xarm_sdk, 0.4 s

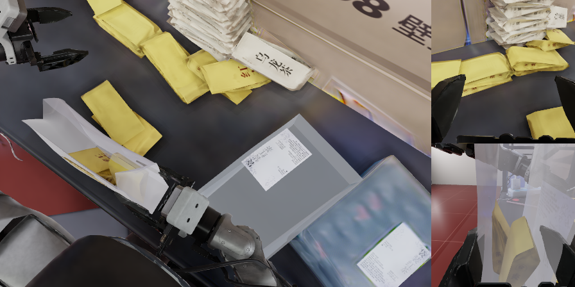R 125 148 127, -9 100 2, 100 9 1, 50. L 254 382 117, 81 -47 -34, -47 -88 9, 80. Camera 103 -12 697, 23 17 -96, 59 -81 0
right.set_servo_cartesian([125.1, 148.2, 126.8, 34.7, -88.5, -119.3])
right.set_gripper_position(520)
left.set_servo_cartesian([253.6, 382.2, 116.6, 165.1, -69.1, -14.3])
left.set_gripper_position(826)

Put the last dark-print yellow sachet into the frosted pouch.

right.set_servo_cartesian([125.4, 148.2, 126.4, 34.7, -88.5, -119.3])
right.set_gripper_position(728)
left.set_servo_cartesian([253.6, 382.4, 116.4, 165.1, -69.1, -14.3])
left.set_gripper_position(838)
